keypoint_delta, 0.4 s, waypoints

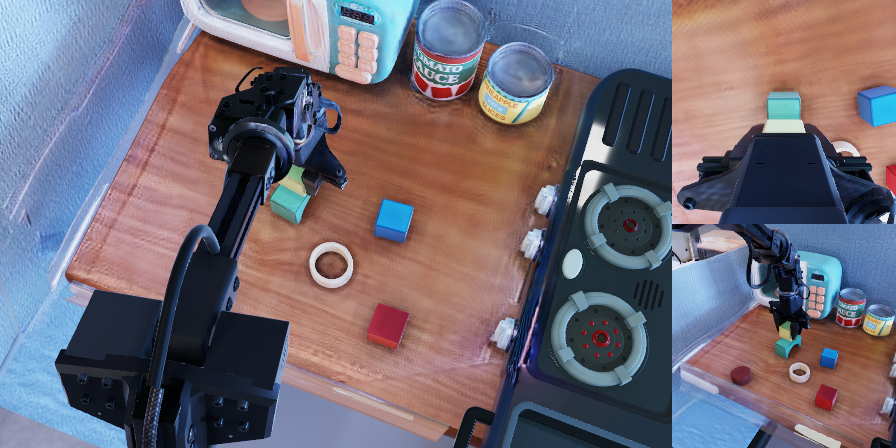R -35 722 327, 5 100 7, 85 0 -52, 31. Camera 781, 0 94 35, 100 0 0

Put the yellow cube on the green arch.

R500508500527500484474500517
